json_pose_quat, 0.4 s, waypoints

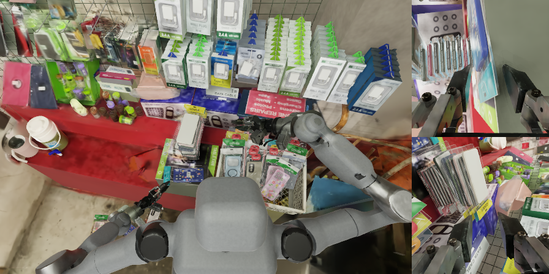R 450 -55 628, 35 78 -52, 21 47 86, 32. L 311 267 259, 72 -67 -20, -15 13 -98, 36. Camera -93 41 1512, 48 2 -88, 2 -100 -2
{"right": {"position": [0.450, -0.055, 0.628], "rotation": [0.105, 0.180, 0.852, 0.481], "gripper": 0.032}, "left": {"position": [0.311, 0.267, 0.259], "rotation": [0.253, -0.311, 0.708, -0.581], "gripper": 0.036}}

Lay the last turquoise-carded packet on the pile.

{"right": {"gripper": 0.044}, "left": {"position": [0.308, 0.267, 0.268], "rotation": [0.253, -0.312, 0.709, -0.579], "gripper": 0.000}}
